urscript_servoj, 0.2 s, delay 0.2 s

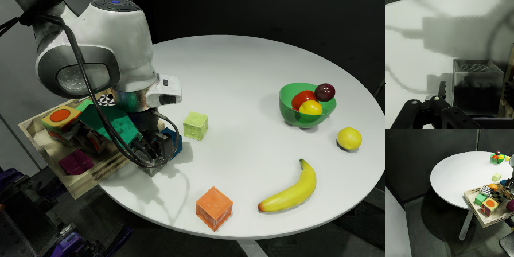R joints 4 25 -10 -144 23 168 -26, 439 -82 42, 0 1 -100, 1 100 1, 75. Camera 202 -407 492, 57 45 -69, 60 -80 -3
servoj([0.0695, 0.4391, -0.1803, -2.5170, 0.3992, 2.9331, -0.4606])
rq_move(36)

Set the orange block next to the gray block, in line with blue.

servoj([0.1565, 0.2318, -0.3543, -2.6025, 0.2566, 2.8080, -0.3883])
rq_move(35)
